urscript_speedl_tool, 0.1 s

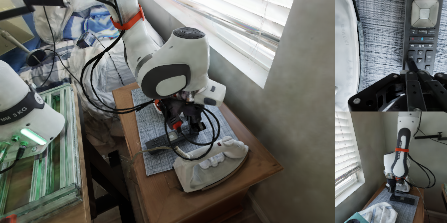R 18 517 370, -2 100 -1, -39 0 92, 0. Camera 557, -10 74 67, 99 14 0

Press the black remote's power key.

speedl(in_tool([0.000, -0.004, -0.006, 0.00, 0.00, 0.00]), a=5)
rq_move(255)
